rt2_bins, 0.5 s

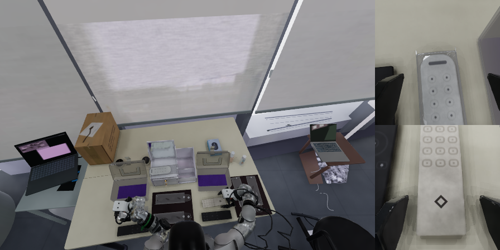R 254 -209 16, -4 71 -70, 100 6 0, 68. L 223 348 60, 5 67 -74, 100 -6 2, 80. Camera -46 6 1071, 65 -4 -76, -7 -100 0

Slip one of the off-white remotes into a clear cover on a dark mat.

0 128 127 129 127 128 128 170 126 129 108 125 129 134 0
